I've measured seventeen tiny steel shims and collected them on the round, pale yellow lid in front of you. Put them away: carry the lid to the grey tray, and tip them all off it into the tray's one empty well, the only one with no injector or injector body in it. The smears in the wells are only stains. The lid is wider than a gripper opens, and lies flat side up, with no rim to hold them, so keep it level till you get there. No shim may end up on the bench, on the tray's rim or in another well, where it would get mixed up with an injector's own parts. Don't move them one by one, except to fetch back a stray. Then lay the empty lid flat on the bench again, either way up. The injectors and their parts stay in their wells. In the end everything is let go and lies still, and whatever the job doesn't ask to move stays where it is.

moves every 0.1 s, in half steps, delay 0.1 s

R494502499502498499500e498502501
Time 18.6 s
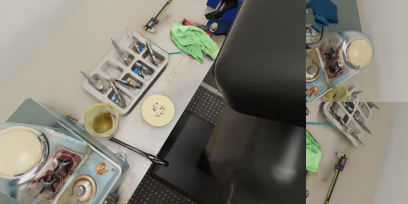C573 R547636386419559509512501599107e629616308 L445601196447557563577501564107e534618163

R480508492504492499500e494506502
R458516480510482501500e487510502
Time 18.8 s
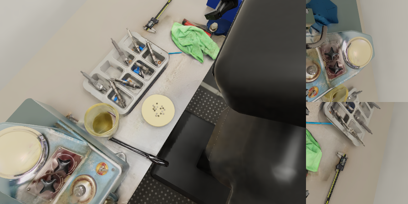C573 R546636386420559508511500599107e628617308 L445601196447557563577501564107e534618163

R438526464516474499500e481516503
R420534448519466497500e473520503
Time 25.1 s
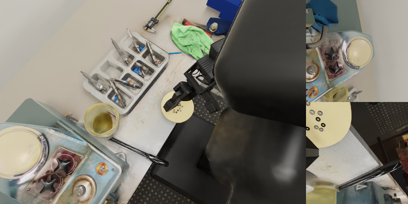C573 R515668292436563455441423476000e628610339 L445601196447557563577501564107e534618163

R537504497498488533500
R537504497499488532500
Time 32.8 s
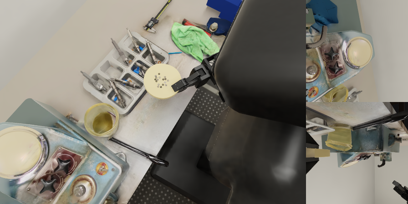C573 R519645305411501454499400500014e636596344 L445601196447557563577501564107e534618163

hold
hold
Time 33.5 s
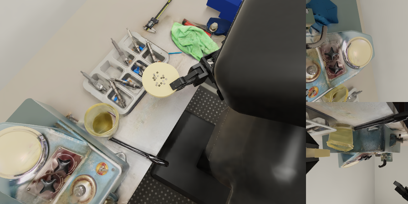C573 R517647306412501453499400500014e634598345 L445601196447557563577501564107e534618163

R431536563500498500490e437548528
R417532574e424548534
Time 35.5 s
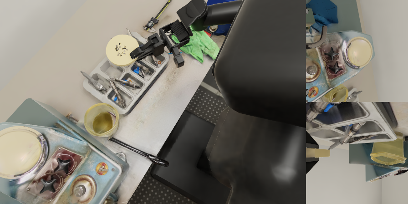C573 R479654342412509454494400492014e600610362 L445601196447557563577501564107e534618163

R499512503510500493490
R498508501508500494490
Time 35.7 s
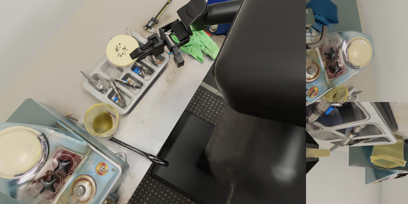C573 R479655342412512454492401489014e600610362 L445601196447557563577501564107e534618163

R500508500508500494490
R500508500510500493490
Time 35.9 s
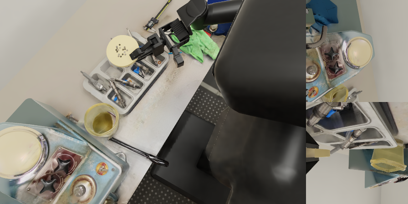C573 R479656342412516455489402486014e601609363 L445601196447557563577501564107e534618163

R501508502507500496490
R501504502507500496490
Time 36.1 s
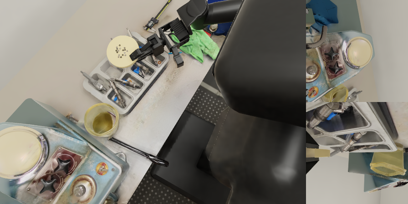C573 R479657342413519455487402483014e601609363 L445601196447557563577501564107e534618163

R501502502508500494490
R500500500508500494490
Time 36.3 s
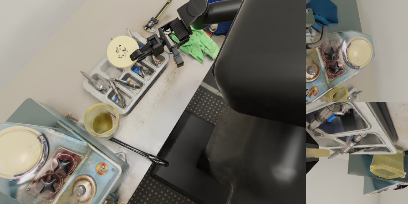C573 R479658342413522455486403481014e601609363 L445601196447557563577501564107e534618163

R498500501508500494490
R498500501508500494490
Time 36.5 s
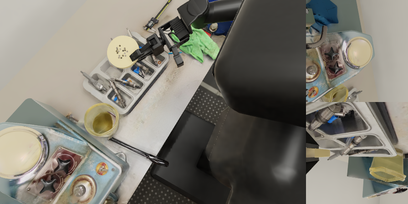C573 R479658342414526456483404478014e602608364 L445601196447557563577501564107e534618163

R498500501508500497490
R498498501508500497490
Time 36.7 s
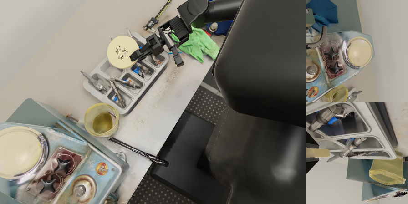C573 R479658342414528457482405475014e602607364 L445601196447557563577501564107e534618163

R500498500508500494490
R500494500508500494490
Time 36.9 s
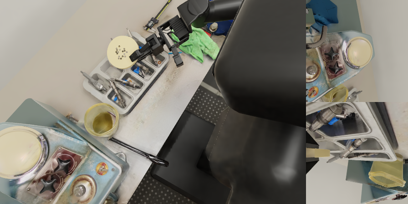C573 R479658342415530457480406473014e602607364 L445601196447557563577501564107e534618163

R500494500508500494490
R498494501508502494490
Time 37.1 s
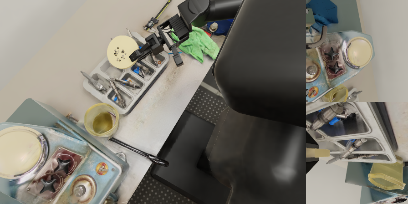C573 R479658342415533458478407470014e602606365 L445601196447557563577501564107e534618163

R498492501508502494490
R499492498510500493490
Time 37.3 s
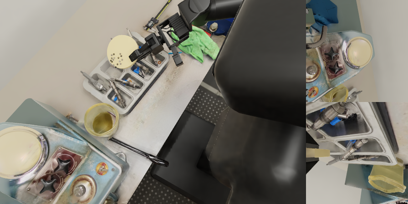C573 R479657342416536460476408468014e603606365 L445601196447557563577501564107e534618163

R499492498512500492490
R497488499512500492490
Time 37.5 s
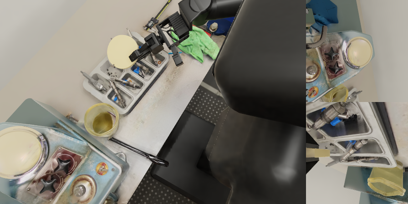C573 R479657341417540461473410464014e603605366 L445601196447557563577501564107e534618163

R497486499513500491490
R497490502509500496490
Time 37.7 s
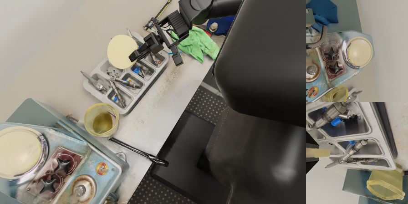C573 R479656341419545463470413461014e603604366 L445601196447557563577501564107e534618163

R496494501
hold
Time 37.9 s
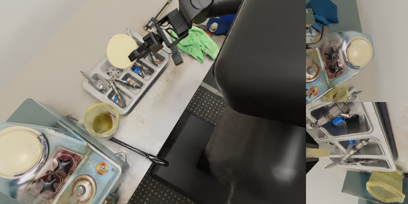C573 R479655341419547464469414458014e603604367 L445601196447557563577501564107e534618163

hold
hold
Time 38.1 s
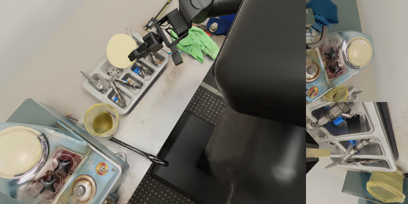C573 R479655341419546464470414458014e603604367 L445601196447557563577501564107e534618163

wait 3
R512488489495500503490
R523476480492500506490
R544462461485500510490
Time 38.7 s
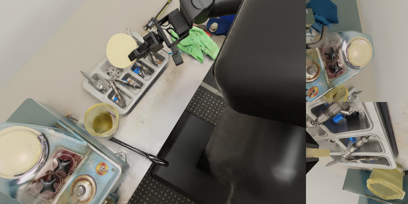C573 R480652339418543463472412461014e605602367 L445601196447557563577501564107e534618163

R559448448480500513490
R570448439479498512490
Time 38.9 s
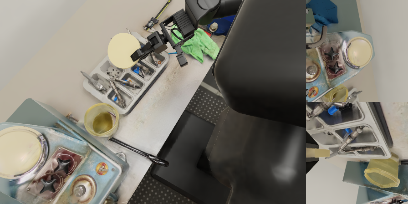C573 R483648336416537461476409466014e609600367 L445601196447557563577501564107e534618163

R570448439479498512490
R556462453484498508490
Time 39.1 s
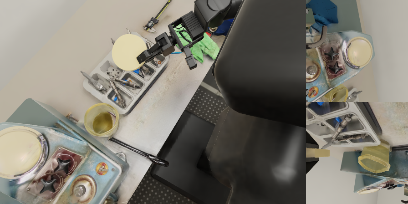C573 R491640329414527458483405474014e616594366 L445601196447557563577501564107e534618163

R542476465489500505490
R522488483494500502490
